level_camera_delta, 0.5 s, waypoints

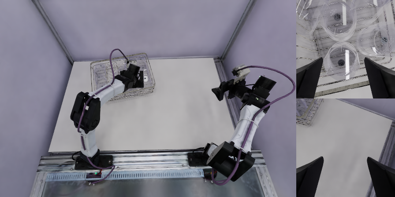R 347 668 463, -44 34 83, 89 0 46, 90. L -113 835 606, 0 71 71, 100 0 -1, 84. Camera 947, -2 86 51, 100 2 0

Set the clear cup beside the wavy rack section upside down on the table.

R499500501499500500500 L498503501501499500501
